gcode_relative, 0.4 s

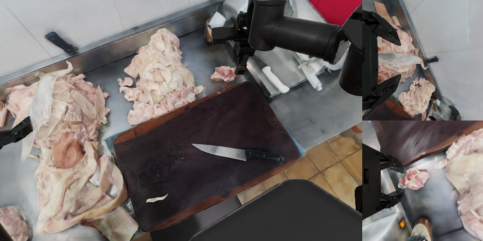R 548 -379 50, 0 0 -100, 92 -39 0, 59. L 601 378 216, 68 -42 -60, -54 -84 -2, 95. Camera 173 46 807, 32 -15 -94, -42 -91 0

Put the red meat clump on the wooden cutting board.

T1 G91 G1 X-1.1 Y-0.7 Z-33.4 A0.2 B-0.4 C7.8 S58.9
